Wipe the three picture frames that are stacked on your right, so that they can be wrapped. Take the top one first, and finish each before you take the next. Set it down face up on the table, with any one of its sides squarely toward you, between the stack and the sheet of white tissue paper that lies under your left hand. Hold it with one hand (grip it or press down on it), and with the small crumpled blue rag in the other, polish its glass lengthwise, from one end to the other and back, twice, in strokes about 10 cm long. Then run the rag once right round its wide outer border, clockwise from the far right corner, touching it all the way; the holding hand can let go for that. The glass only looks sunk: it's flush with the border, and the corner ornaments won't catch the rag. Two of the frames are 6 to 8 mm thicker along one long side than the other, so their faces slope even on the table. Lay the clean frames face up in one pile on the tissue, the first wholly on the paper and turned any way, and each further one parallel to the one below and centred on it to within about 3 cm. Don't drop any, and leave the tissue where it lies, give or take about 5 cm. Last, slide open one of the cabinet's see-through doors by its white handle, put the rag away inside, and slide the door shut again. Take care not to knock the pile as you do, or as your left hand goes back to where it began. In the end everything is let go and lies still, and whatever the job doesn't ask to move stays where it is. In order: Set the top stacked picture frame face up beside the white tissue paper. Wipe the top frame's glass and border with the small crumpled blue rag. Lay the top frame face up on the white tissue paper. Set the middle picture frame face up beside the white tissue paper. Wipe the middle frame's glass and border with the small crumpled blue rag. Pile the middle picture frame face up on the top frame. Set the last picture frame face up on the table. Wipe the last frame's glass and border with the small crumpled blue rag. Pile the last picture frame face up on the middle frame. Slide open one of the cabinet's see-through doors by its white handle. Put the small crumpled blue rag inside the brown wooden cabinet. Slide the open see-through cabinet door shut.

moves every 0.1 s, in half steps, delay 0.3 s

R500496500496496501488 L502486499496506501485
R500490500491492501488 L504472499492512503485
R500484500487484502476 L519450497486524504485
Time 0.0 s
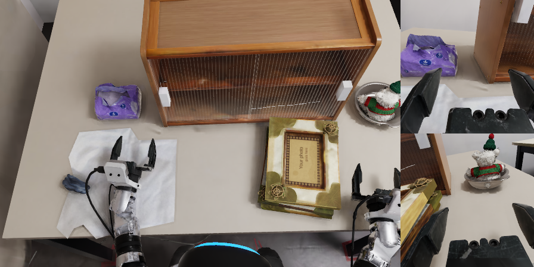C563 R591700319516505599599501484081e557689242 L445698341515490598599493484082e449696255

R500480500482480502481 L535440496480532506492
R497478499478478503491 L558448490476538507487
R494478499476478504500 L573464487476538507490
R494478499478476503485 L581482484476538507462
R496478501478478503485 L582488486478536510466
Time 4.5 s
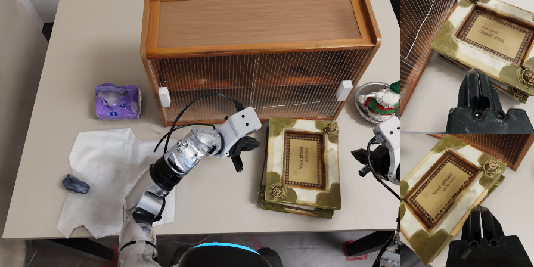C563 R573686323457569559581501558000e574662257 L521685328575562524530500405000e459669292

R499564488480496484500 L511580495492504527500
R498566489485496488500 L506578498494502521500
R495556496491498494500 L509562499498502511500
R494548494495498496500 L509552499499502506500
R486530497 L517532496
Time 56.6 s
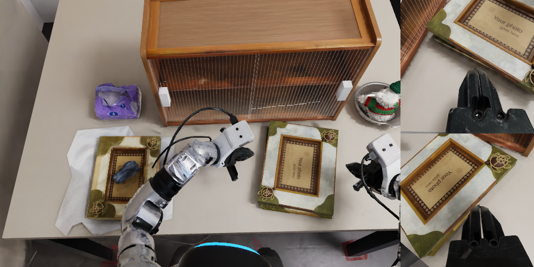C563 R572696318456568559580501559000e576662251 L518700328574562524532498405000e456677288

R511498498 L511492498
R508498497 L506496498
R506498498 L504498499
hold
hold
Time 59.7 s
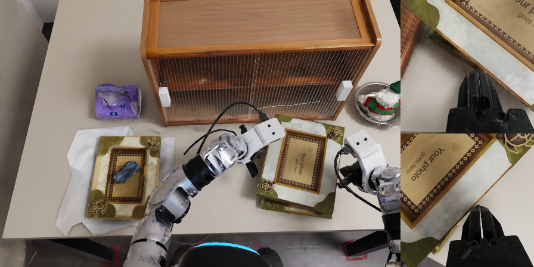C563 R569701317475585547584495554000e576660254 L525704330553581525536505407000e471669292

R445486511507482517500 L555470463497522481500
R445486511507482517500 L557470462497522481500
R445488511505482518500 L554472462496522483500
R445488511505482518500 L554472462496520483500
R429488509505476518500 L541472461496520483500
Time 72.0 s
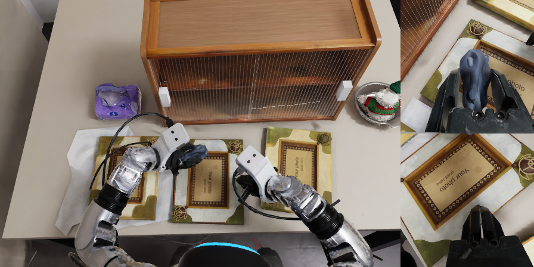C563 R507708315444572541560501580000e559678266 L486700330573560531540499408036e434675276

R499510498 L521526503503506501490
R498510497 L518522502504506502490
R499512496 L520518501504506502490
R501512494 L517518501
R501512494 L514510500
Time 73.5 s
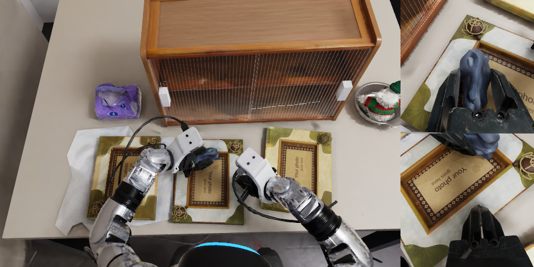C563 R506709316443571542560499580000e559679265 L491709331574560530538500407036e439679278

R503512493 L504508495
R503512493 L504506492
R503512493 L504506492
R503512493 L504506473
R503510493 L503506455
R503510493 L503506428496504501490
R503510493 L501506415493502500490
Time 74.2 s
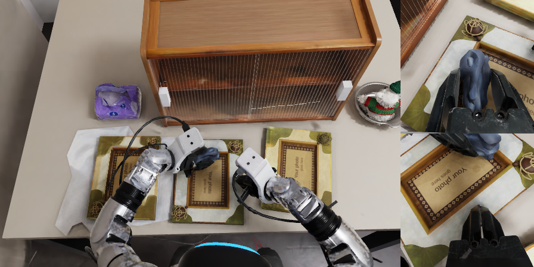C563 R506709316443571542560499580000e559679265 L491709331573560532538503408036e438679276

R503510493 L502504424493504500490
R503510493 L503506421493504500490
R503510493 L500506418494502502490
R503510493 L500506428494502502490
R503510493 L500504435494502502490
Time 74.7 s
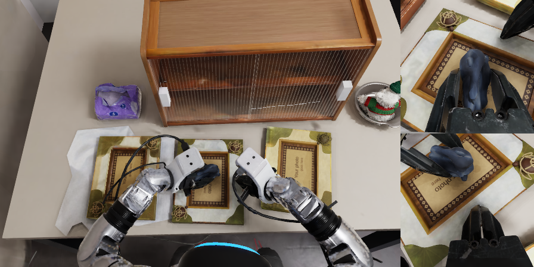C563 R506709316443571542560499580000e559679265 L491709317574560532538503407036e433681268

R503510493 L500506440496502501490
R503510493 L499504460
R503512493 L501504483496504501490
R503510493 L501506519494502502490
R503510493 L501506545
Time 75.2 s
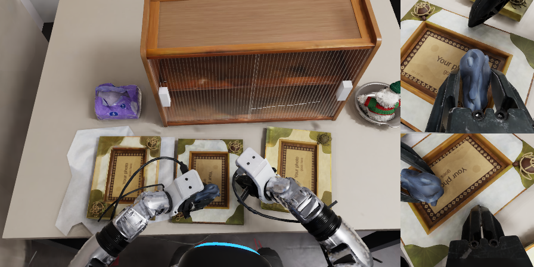C563 R506709316443571542560499580000e559679265 L491709305573560532538503408036e430681261

R503512493 L501508567
R503510493 L501506574
R503510493 L499506563
R503510493 L497508564
R503510493 L499506570
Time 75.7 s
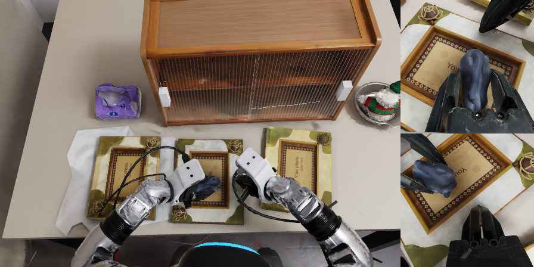C563 R506709316443571542560499580000e559679265 L492709316574561529537500407036e433681267

R503512493 L497508557
R503510493 L497508543
R503510493 L498506540
R503510493 L496508522
R503510493 L493508497
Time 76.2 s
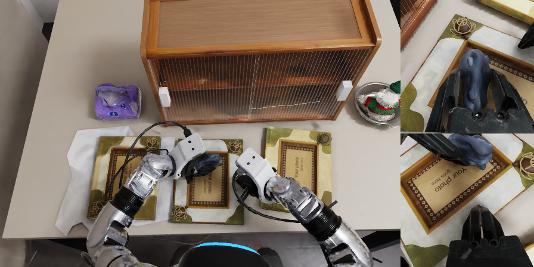C563 R506709316443571542560499580000e559679265 L492709328574560528536499407036e438679276

R503512493 L492506462
R503510493 L493506435
R503510493 L495506414
R503512493 L500506406493502500490
R503512493 L502504420493504500490
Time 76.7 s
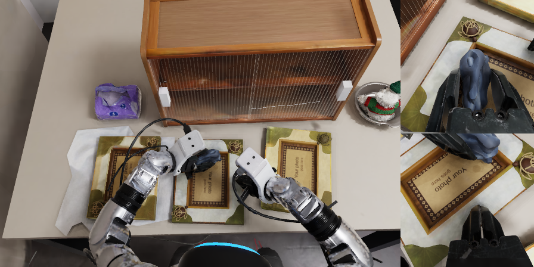C563 R506709316443571542560499580000e559679265 L491709328573560532538503407036e438679275

R503510493 L503504418493504500490
R503512493 L501506415496502501490
R503510493 L502504434
R503510493 L501504451494504502490
R503510493 L501506461494502502490
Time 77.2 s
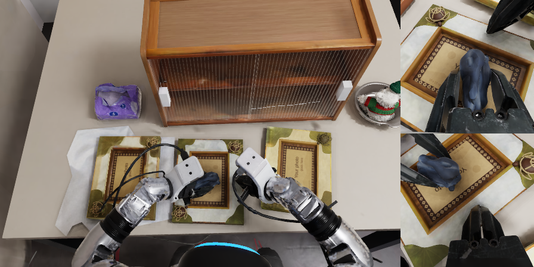C563 R506709316443571542560499580000e559679265 L491709311573560532538503408036e431681264

R503510493 L499506481
R503510493 L502504503
R503510493 L501506538
R503510493 L502506564
R503510493 L499508549
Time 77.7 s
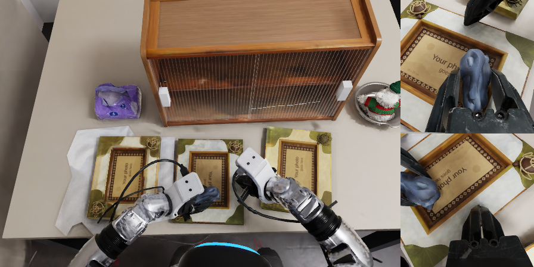C563 R506709316443571542560499580000e559679265 L491709305573561530537501407035e430681261

R503510493 L499508549
R503510493 L500506560
R503510493 L497506564
R503510493 L497508564
R503510493 L499506570
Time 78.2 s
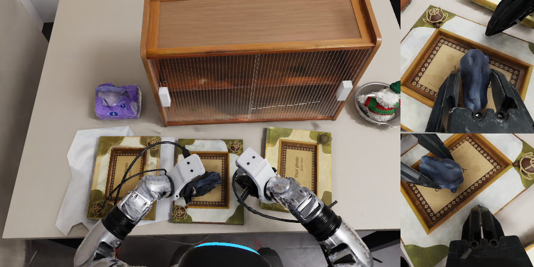C563 R506709316443571542560499580000e559679265 L492709318574561529537500407035e434680269

R503510493 L497506560
R503510493 L494508542
R507492493 L501492523
R513474491 L506478516
R535460491 L528472513
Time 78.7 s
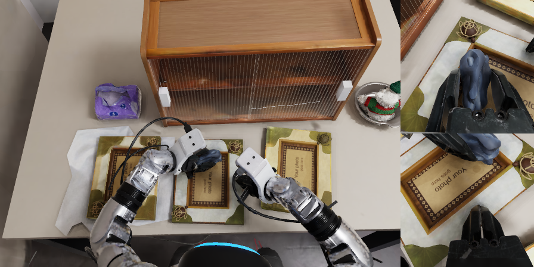C563 R506709316443571542560499580000e559678265 L492709331574560528536499407035e440678279

R550450496 L550466517
R559464494 L559478520
R550478493 L549492520
R540488495503500505500 L540498517
R523490499503500505500 L525496512
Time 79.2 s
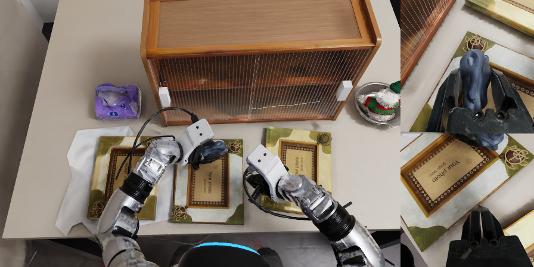C563 R516704314446574541560500580000e564675264 L499705335573562529537499407035e445677283

R513490501 L521502510
R509492503 L519504511
R511494505 L522504512
R509496503 L519502511506502498490
R509496503 L518500509504504499490
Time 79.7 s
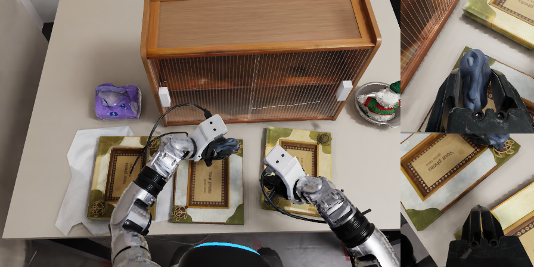C563 R521703313444572541560501580000e568672260 L505707337573563528538498407035e451677286

R509496503 L516494506504504499490
R506494506 L512500504
R505496504 L509504503
R505496504 L508508502
R505496504 L506506498
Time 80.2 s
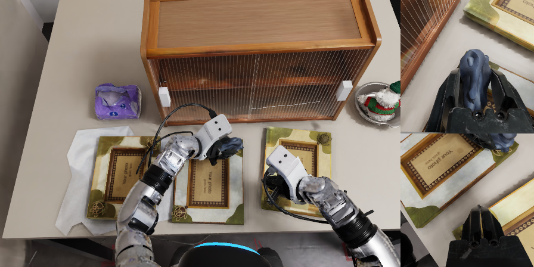C563 R522703312444572541560502580000e569672259 L507709338573562529538499407035e453677287

R505496504 L503506498
R502496503 L503506498
L503506498
L503506498
L503504498
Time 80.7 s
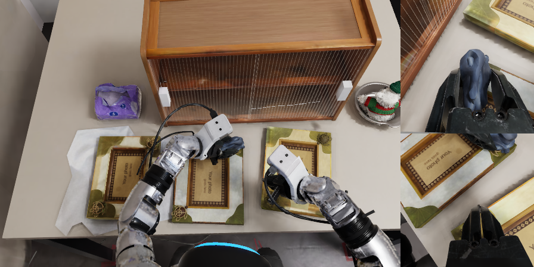C563 R523703313444572542560501580000e569672259 L508709339574561529537499407035e454677287

L502504496
L504504495
L504504488
L502504482
L502504456
L502504434
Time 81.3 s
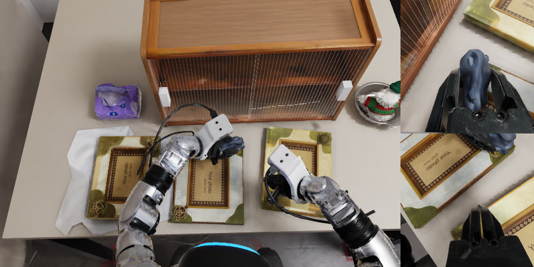C563 R523702313444572542561501580000e569672259 L508709339574561530537500407035e453678286

L504504416
L503504411496504501490
L504504408496504501490
L504504408494504502490
L503504411494504502490
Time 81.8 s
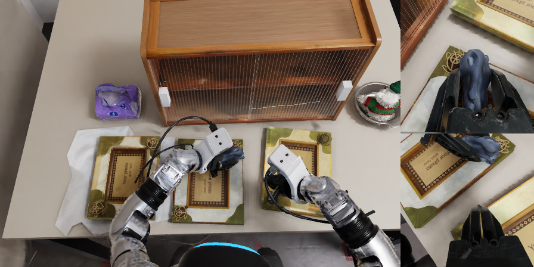C563 R523702313444572542561501580000e569672259 L507709328573560532538503408035e447682280

L502504412494504502490
R493500500 L500504411
R487500502 L500504411
R457502504 L499504412
R434504506 L499504412
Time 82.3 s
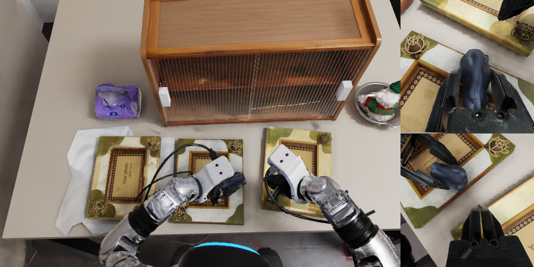C563 R523702313444572542560501580000e568673260 L507709311573560532538502408035e442687270

R426520501 L485504431
R432534500 L474504447
R457548500 L457504471
R478552503 L448504487
R491538501 L439504495
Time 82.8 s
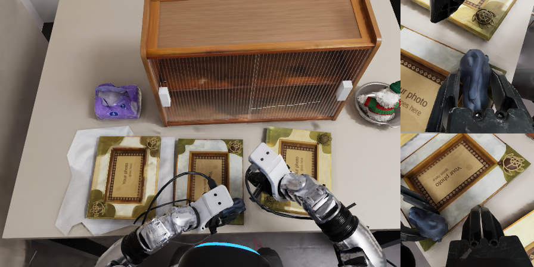C563 R510704315443571542560501580000e562676264 L504709296573560531538502407035e437688260

R493524497 L433504501
R495512496 L427504503
R496512493 L422504506
R497512492 L421504507
R497512492 L419504508
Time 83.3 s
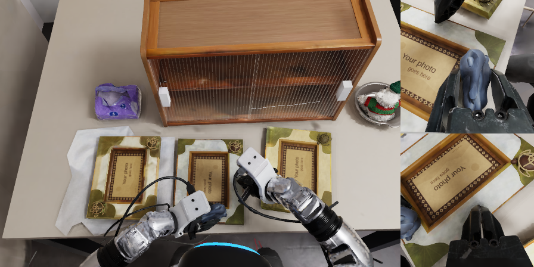C563 R507709316444571543561500580000e559679265 L491709294574560529536500407035e428681252

R497512492 L427504517
R499512491 L436504526
R499512491 L460504548
R499512491 L477504563
R499512491 L493508569
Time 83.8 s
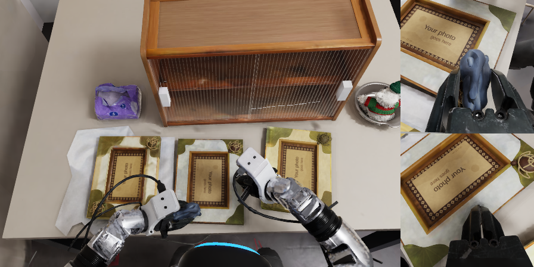C563 R507709316444571543560499580000e559679265 L477708296575560528535500406035e423674247

R499512491 L499510563
R499512491 L500512565
R499512491 L498512566
R499512491 L500512568
R499512491 L498510569
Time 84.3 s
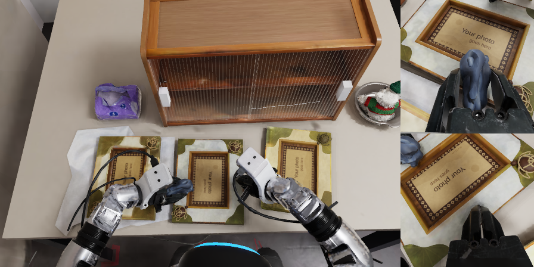C563 R507709316444571543560499580000e559679265 L474708313574560530537502407035e426676259

R499512491 L499508570
R499512491 L498508569
R499512491 L498508569
R499512491 L498508569
R499512491 L514508550
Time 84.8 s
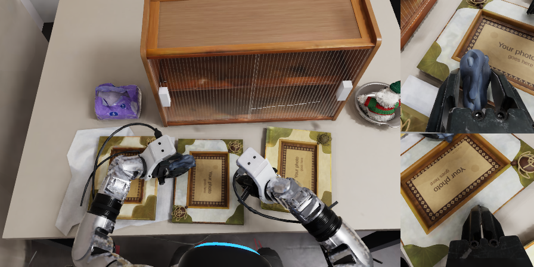C563 R507709316444571543560499580000e559679265 L476708330574561529536500407035e434677273

R499512491 L531508532
R499510491 L553506510
R499512491 L568506500
R499512491 L578504491
R499512491 L583506488
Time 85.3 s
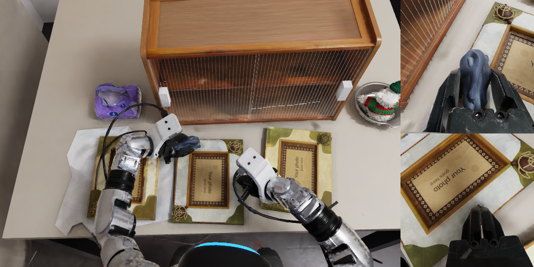C563 R507709316444571543560499580000e559679265 L481708341574560530537500407035e443675283

R499512491 L582506486
R499512491 L582504486
R499512491 L580504487
R499510491 L572506488
R499512491 L553504489
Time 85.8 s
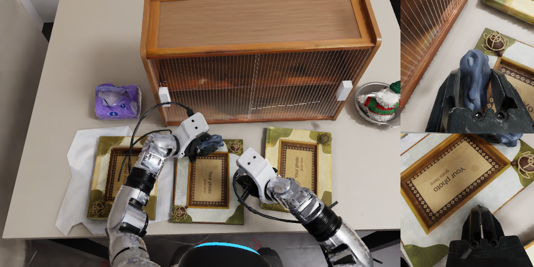C563 R507709316444571543560499580000e559679265 L497708340574561530538500407035e449677285

R499512491 L538504492
R499510491 L535504491
R499496491 L522490490
R499482491 L507478488
R497476492 L498466489
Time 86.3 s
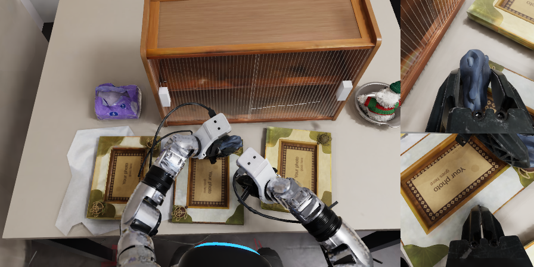C563 R507709316444571543560499580000e559679265 L508709340573561530538500407035e455678287

R494468499 L499458491
R497480499 L506466494
R496488498 L508474497504504495490
R496494498 L510482501504502495490
R496496498 L510482501504502495490
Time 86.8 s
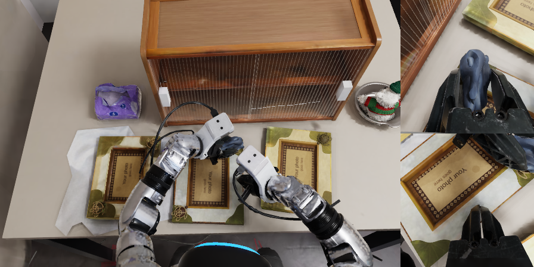C563 R507706315445572542561500579000e559678266 L507706338572564529538499408035e454677287

R496496501 L508486502
R496496501 L509486499
R497496499 L507488500
L506490501
L502494503
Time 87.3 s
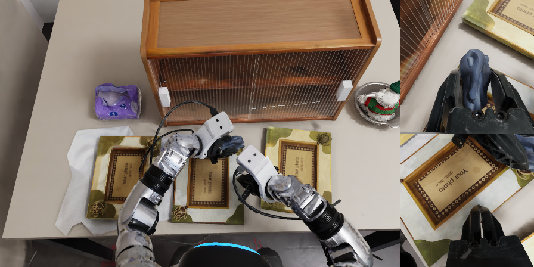C563 R507705315445572542561500580000e559678266 L507704337573563529538499407035e453677287

L501496502
hold
hold
hold
R507494500500498500500 L489500488500494500490
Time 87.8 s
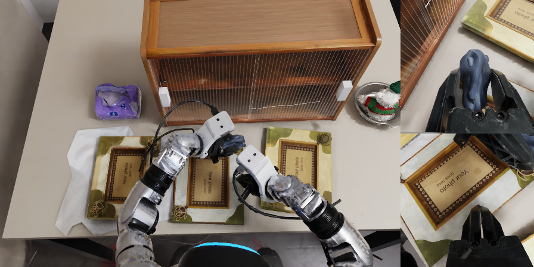C563 R507705315444572541560501580000e559678267 L508703338573562529537500407035e453678286

R516488502 L478500474500486500490
R529486504500494500500 L463500455500476500490
R539488505501492502500 L453496445502468499490
R537494504501494502500 L462492453502474499490
R524498503 L460490455504474499490
R518502502500496500500 L452498450503468501490
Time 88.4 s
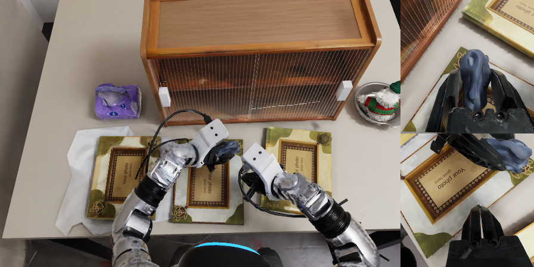C563 R512703315443572540558501581000e562675266 L502704331569562538549499413035e449682280

R517504503 L457502454501474502490
R511506502 L465510466503476501490
R506504501 L468528471501476502490
R506504501 L480532477500482500490
R506504501 L490520492504490502490
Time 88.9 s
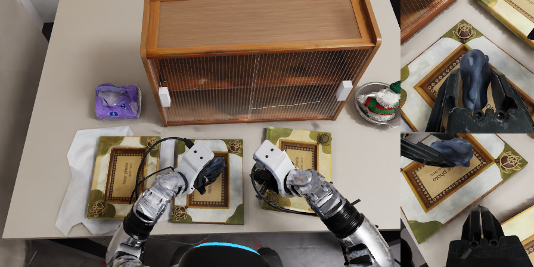C563 R515702316441571539556501583000e565673264 L494704321560560552566500425035e445690268

R506504501 L496512498503498501522
R506504501 L499512496499500503522
R503504501 L500512493497502502518
L499514491
L499514491
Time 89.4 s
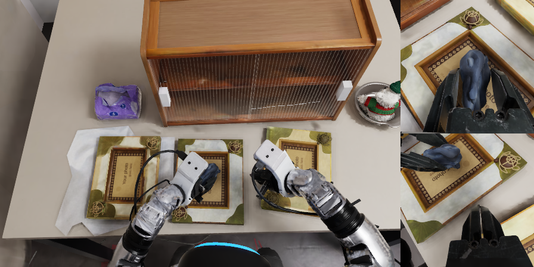C563 R516702316442571539556500583000e565672264 L491707320556558558572500430053e445693262

L499512491
L500510493
L493496490
L487484484
L476462475
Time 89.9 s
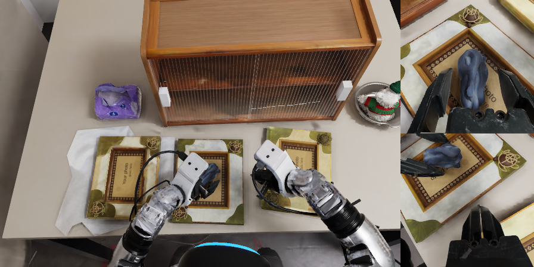C563 R516703316442572539556500583000e565673264 L491708319556560557571500430056e444692261

L471448467
L456452474498506501485
L445464482498514501485
L431480501497522502471e414434483
L433486511497526499478e419428480
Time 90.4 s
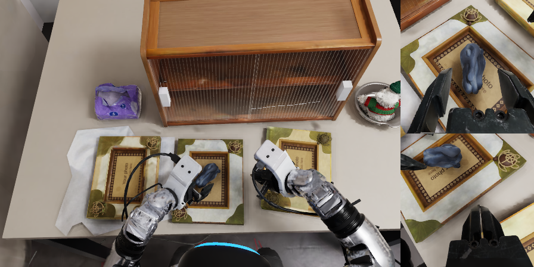C563 R516703316442572539556500583000e565673264 L486701314556561556570500429050e440689260

L446490517498522497489
L458494516499520496478
L458500516501518497479
L457504514501514502492
L463506510500512500500
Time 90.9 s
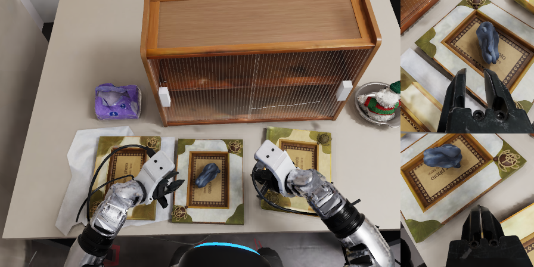C563 R516703316442572539556500583000e565673264 L472699315564564543557499418008e427679258

L469504508501510502500
L478502507
L484502508501504502500
L484502508501504502500
L482506509501504502500
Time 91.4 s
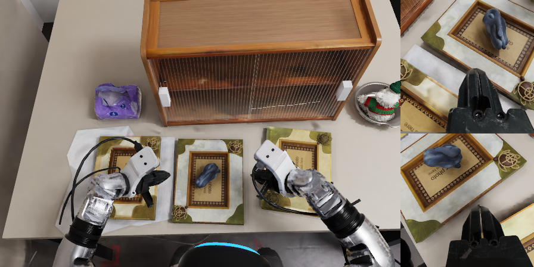C563 R516703316442572539556500583000e565673264 L466701316567565536548499412000e425675258

L481506508501504502500
L484506508501506502500
L487502506
L490498507
L492496506
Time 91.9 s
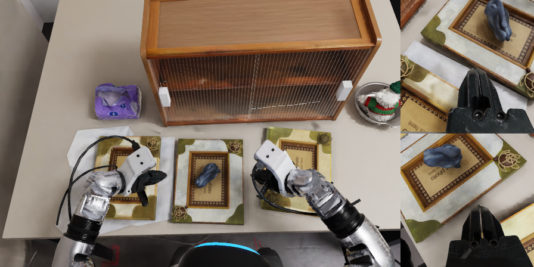C563 R516703316442572539556500583000e565673264 L463703317569565532544498410000e425674259

L494494506
L494492506
L494492506
L496494505
L496494505
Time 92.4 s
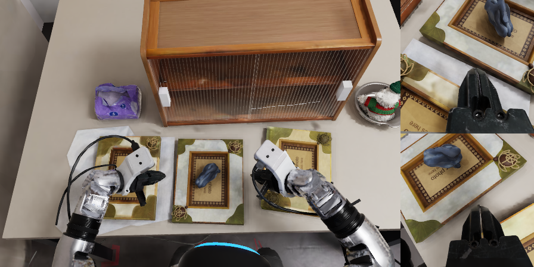C563 R516703316442572539556500583000e565673264 L463704317569566531542499409000e425674259

L498496504
L497498502
hold
hold
hold
